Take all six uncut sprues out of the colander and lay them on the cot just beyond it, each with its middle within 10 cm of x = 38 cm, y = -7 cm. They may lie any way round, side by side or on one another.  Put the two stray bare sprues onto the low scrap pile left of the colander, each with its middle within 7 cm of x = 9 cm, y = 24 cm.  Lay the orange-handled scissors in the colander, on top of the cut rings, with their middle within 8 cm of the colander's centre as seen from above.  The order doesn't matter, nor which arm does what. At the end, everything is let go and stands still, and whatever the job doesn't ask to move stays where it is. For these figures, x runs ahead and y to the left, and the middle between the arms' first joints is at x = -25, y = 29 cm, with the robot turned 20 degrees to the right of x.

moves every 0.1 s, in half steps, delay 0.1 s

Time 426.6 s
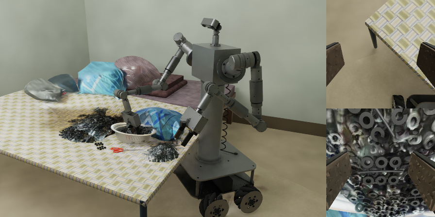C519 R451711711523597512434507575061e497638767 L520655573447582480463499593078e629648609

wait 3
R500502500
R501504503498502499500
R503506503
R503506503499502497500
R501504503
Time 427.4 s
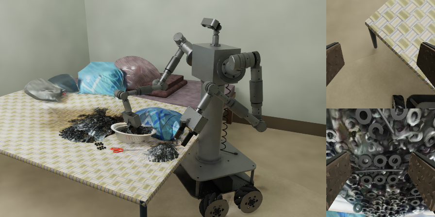C519 R452712712524596513435506575061e497638767 L520655573447582480463499593078e629648609

R501504503
R501506503498500499500
R501506503
R503506503499502497500
R504506501
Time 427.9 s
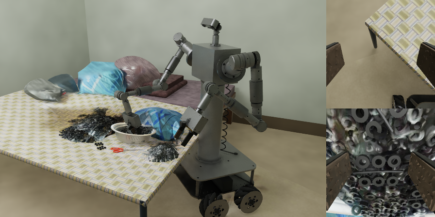C519 R452713713525596511435508576061e497639768 L520655573447582480463499593078e629648609

R502506501
R502506501
R502506501
R500506500
R502506501
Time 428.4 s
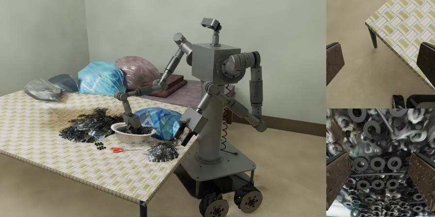C519 R453715713526596511436508576061e497639768 L520655573447582480463499593078e629648609

R502506501
R502506501
R502506501
R500504500498500499495
R500500500498500499495
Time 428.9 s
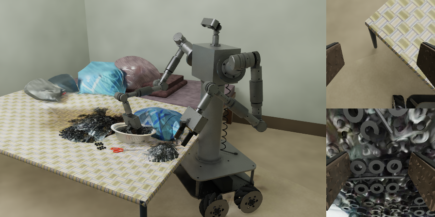C519 R453716713526596511436508576060e497639769 L520655573447582480463499593078e629648609

R500500500500500500494
R500500500500500500494
R500500500500500500494
R500500500500500500494
R500500500500500500494
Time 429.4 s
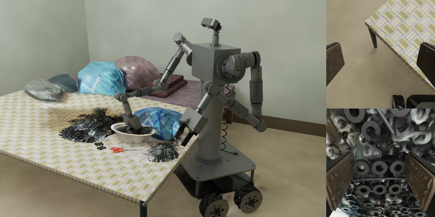C519 R453716713526596510436509576051e497639769 L520655573447582480463499593078e629648609

R500500500500500500495
R493478495500500500507
R485456490
R464442476492498510500
R448434463485496518500
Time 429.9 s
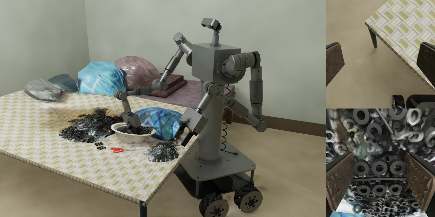C519 R449709710523597508435509576051e496638767 L520655573447582480463499593078e629648609

R442436456484496520500
R437438452483496521500
R433438451483496521500
R433440451484496520500
R435438452483496521500
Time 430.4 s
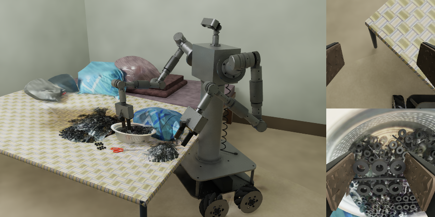C519 R434694699506600495431508572051e492636766 L520655573447582480463499593078e629648609

R435438452485496522500
R444446457486496520500
R450454462483496521500
R475476482491498512500
R495496496
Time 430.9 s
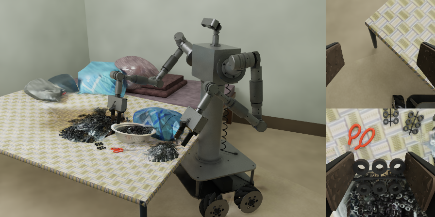C519 R419679687487597480427504568051e489633764 L520655573447582480463499593078e629648609

R500500500
hold
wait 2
R495504496e500500500
R487516484496500505500e500500500
R474534473493498508500e501502503
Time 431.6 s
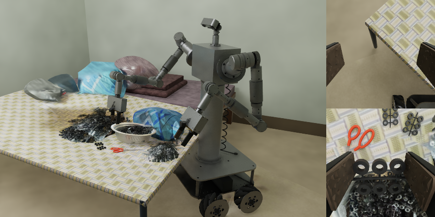C519 R418680687487597480427504568051e488633764 L520655573447582480463499593078e629648609

R464548465492496510500e496498500
R457558460491498514500e495498502
R454564459490498515500e495498502
R453566461490498515500e494496500
R454566468488498515500e494498500
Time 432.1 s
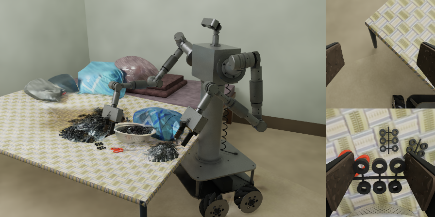C519 R406697675474592470425501567051e487632765 L520655573447582480463499593078e629648609

R459562474490498515500e495498502
R464556482491500514500e495498502
R470544489493500512500e496498500
R477534493495502509500e497498501
R486520497496502505500e497500501
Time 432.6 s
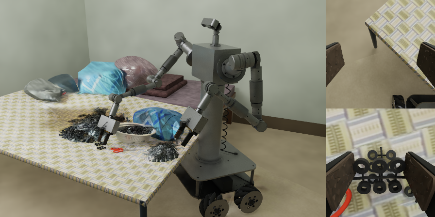C519 R397711671464585463425497566051e486632765 L520655573447582480463499593078e629648609

R496506500e499500502
hold
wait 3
R500502500
R500506500
R500504500
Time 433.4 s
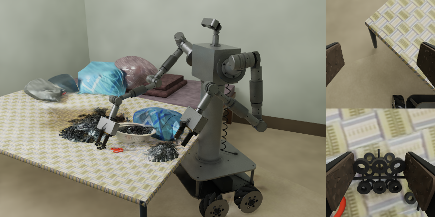C519 R396712671463585462425497566051e486632765 L520655573447582480463499593078e629648609

R500504500
R500506500
hold
R500504500
R500506500
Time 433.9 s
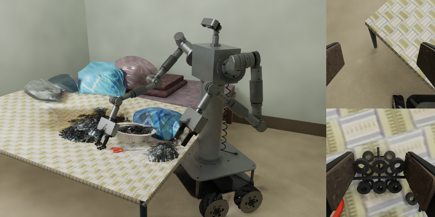C519 R396713671463585462426497567051e486631765 L520655573447582480463499593078e629648609

hold
R499502497
R501506498
hold
R500500500
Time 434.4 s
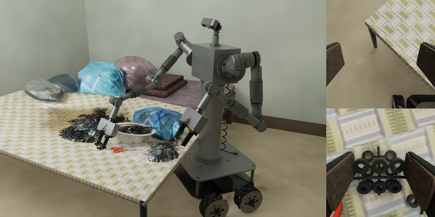C519 R396714671463585462425497567051e486631765 L520655573447582480463499593078e629648609

hold
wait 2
R500502500500500500514
R500502500500500500510
hold
hold
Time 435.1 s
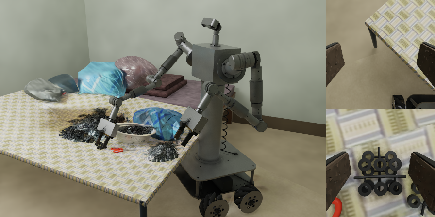C519 R396714671463585462425497567062e486631765 L520655573447582480463499593078e629648609

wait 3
R506474507
R512450513
R530444539503510486495
R548440559507520475495
R555440568510524474500
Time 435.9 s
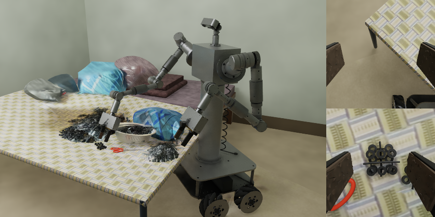C519 R401703676467588465429501570057e488635768 L520655573447582480463499593078e629648609

R558444573511524472500
R558446573511524472500
R558442571510524474500
R551450564511524476500
R543458555513526477500
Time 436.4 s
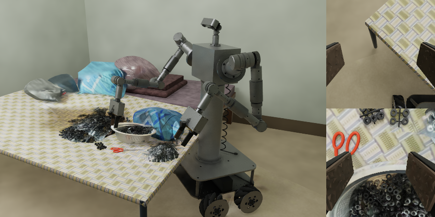C519 R417688695485597480449510585057e491637771 L520655573447582480463499593078e629648609

R523476530509514486500
R503494503
R500500500
hold
hold
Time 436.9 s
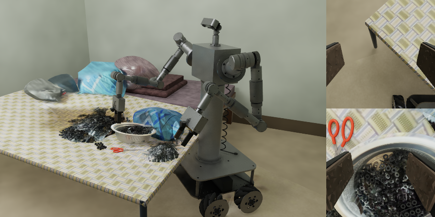C519 R421684700492599486457509590057e490636771 L520655573447582480463499593078e629648609

R503504503500504500500e503502503
R510512514501512496500e507506505
R518522526504520491500e508508507
R526532538507530488500e511510511
R534540547508540484500e514512514
R540546554511544483500e517514517
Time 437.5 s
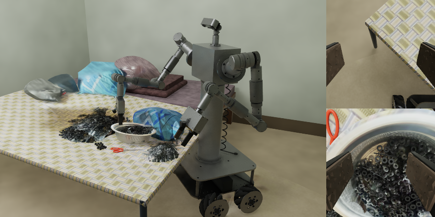C519 R425689707497600491477508597057e492638773 L520655573447582480463499593078e629648609

R546548560513548482500e521516519
R549546563515552482500e523516519
R552544565517554483500e523516519
R555544564517552483500e523516519
R552538560518548486500e521514519
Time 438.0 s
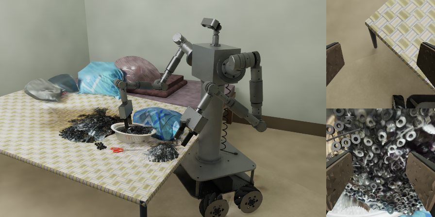C519 R438702724512599503527494596057e498642778 L520655573447582480463499593078e629648609

R550532555520544486500e520512516
R544526549517540489500e518510513
R536520539514532492500e517508513
R527516530511524493500e511506511
R515510516508514497500e505502504
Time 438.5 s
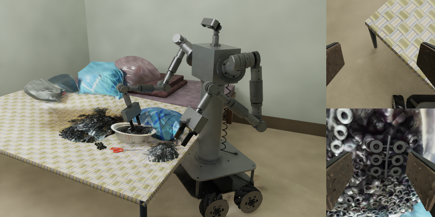C519 R450710737526596512560475576057e503645782 L520655573447582480463499593078e629648609

R506502507e502500501
hold
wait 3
R503504499498500499500
R503506499496500499500
R503504499
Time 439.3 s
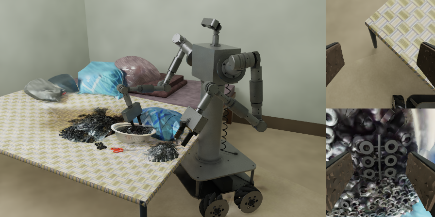C519 R451710738527596512561473574057e503646782 L520655573447582480463499593078e629648609

R503504499496498500500
R503504497
R503504499
R503504499496500500500
R504504500
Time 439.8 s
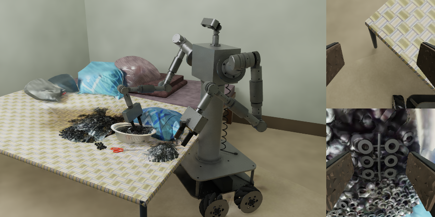C519 R452711738527596510561475575057e505646783 L520655573447582480463499593078e629648609

R504504500498500499500
R503504499
R502506501
R502506501
R502506501
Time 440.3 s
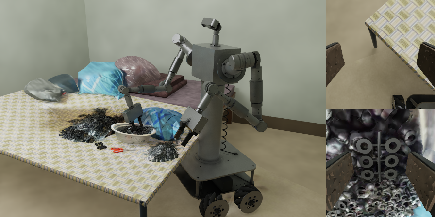C519 R453712738527596508561477576057e506647784 L520655573447582480463499593078e629648609

R500506500
R502506501
R503506499
R503508499
R500504500498500499495
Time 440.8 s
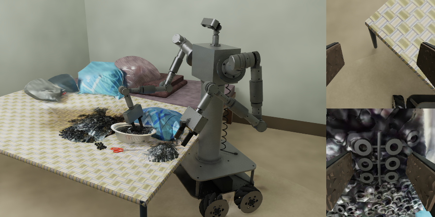C519 R453714738527596508561477576057e506647784 L520655573447582480463499593078e629648609

R500500500498500499495
R500500500500500500494
R500500500500498500494
R500500500500498500494
R500500500500500500494
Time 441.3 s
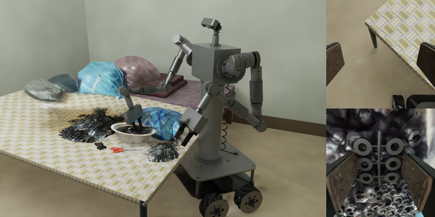C519 R453714738527596507560477576045e507647784 L520655573447582480463499593078e629648609

R500500500500500500494
R500500500500500500494
R500500500500500500495
R491474495500500500507
R482450487
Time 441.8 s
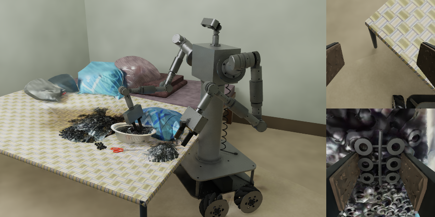C519 R453713738528596508560476576042e505646784 L520655573447582480463499593078e629648609

R459436467493488508500
R441430454485474516500
R433430447484470520500
R430432443486472520500
R428432443488472521500
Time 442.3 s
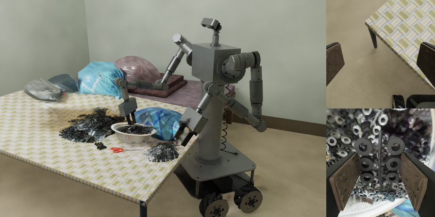C519 R440697728516599502547490588042e497643780 L520655573447582480463499593078e629648609

R428432443488470521500
R428432443488470519500
R428432443490470520500
R436440448491470522500
R444448455493472523500
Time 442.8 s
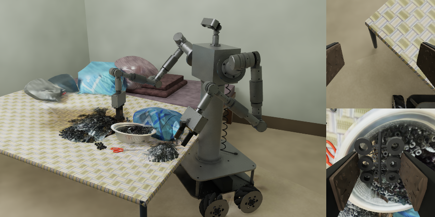C519 R421678712497600493520507598042e485635775 L520655573447582480463499593078e629648609

R470472478495484513500
R493492495
hold
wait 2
R495506496e499500497
R482520485499492504500e500498496
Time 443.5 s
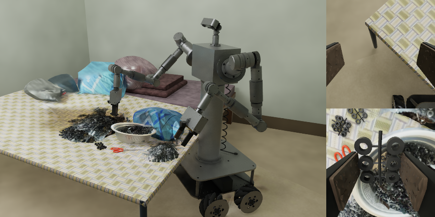C519 R415674707490599490509511599042e482633774 L520655573447582480463499593078e629648609

R465538474496484509500e501498492
R451554464498478512500e501496487
R445566458499474515500e497492484
R442574455497470518500e499494485
R445580458497468520500e501494485
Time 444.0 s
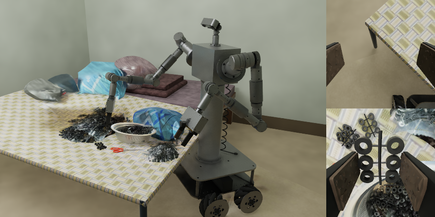C519 R403687699482597485488513598042e482632772 L520655573447582480463499593078e629648609

R450582462499468519500e500492483
R460578465503468520500e499490480
R469568469504472519500e499494485
R478558474503476516500e499494487
R486542482501482513500e501496492
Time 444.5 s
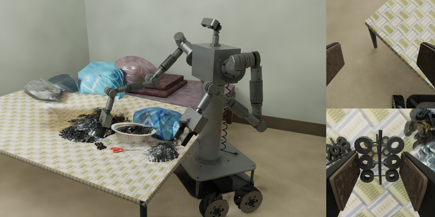C519 R392708690470593478457507590042e482630768 L520655573447582480463499593078e629648609

R493524491502490507500e502498494
R497508497e499498497
hold
hold
hold
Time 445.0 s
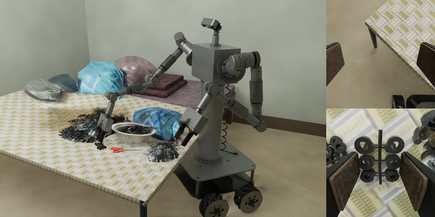C519 R391713688467591477451504587042e482630767 L520655573447582480463499593078e629648609

hold
R500504500
R500506500
hold
R500504500
R500506500
hold
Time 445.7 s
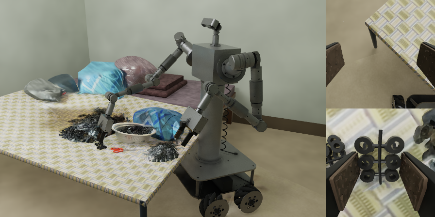C519 R391714688467591477451504587042e482629767 L520655573447582480463499593078e629648609

R500504500
R500506500
hold
R500504500
R500506500
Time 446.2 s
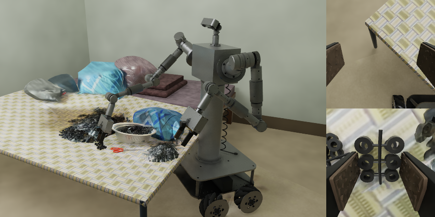C519 R391715688467591477451504587042e482629766 L520655573447582480463499593078e629648609

R500504500
R500504500
R500506500
R500500500
R500500500
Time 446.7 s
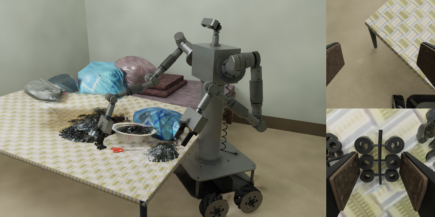C519 R390716688467591477450504587042e482629766 L520655573447582480463499593078e629648609

hold
hold
R500500500500500500514
R500500500500500500510
hold
hold
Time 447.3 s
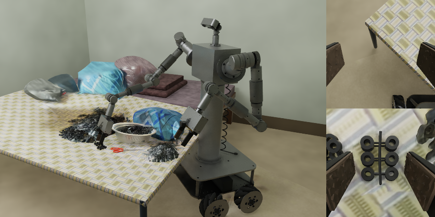C519 R390716688466591477451504587052e482629766 L520655573447582480463499593078e629648609

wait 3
R504474501
R507448503
R528434511511488493500
R549424518521476489500
R565430525522474487500
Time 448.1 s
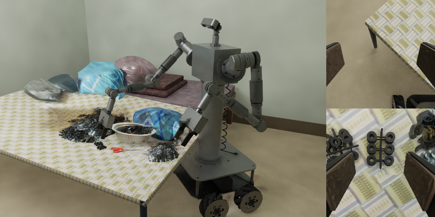C519 R395705690471594481445501584052e483631768 L520655573447582480463499593078e629648609

R577440529520472486500
R583446529519472484500
R584448532519474484500
R571452527517472483500
R562458523517470483500
